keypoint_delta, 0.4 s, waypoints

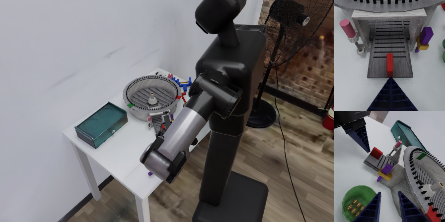R 109 946 997, -89 36 -29, -45 -57 68, 30. L -5 1005 880, -23 57 79, 96 0 29, 0. Camera 1044, 0 70 72, 100 -1 0

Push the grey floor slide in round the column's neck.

R500500500498497503502503497 L489500540499500501499500501
